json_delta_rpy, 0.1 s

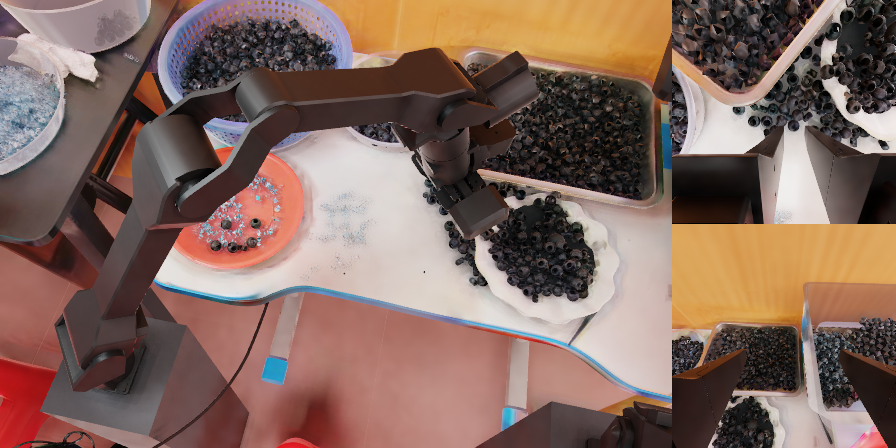R 349 -309 298, 79 -2 -61, -1 -100 2, 86. L 308 -71 60, 18 -21 -96, -78 -62 -2, 18. Camera -123 -3 712, 47 10 -88, 21 -98 0

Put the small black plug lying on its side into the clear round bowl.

{"left": {"position": {"x": -19.7, "y": -5.9, "z": -3.7}, "rotation": {"roll": 1.3, "pitch": 1.0, "yaw": 2.1}, "grip": 0.23}}
